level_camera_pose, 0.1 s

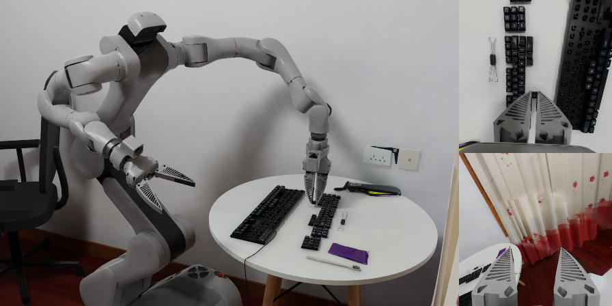R -148 598 1286, 77 35 -54, -63 28 -72, 119. L 317 809 1712, 0 100 -1, -94 0 34, 13. Base. Camera 842, 0 34 94, 100 0 0
R463649572577535446437528428119 L579702678500600499406500534013 B500500500

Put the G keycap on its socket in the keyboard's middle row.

R463649572577534446437528428119 L574698680499600500407500536009
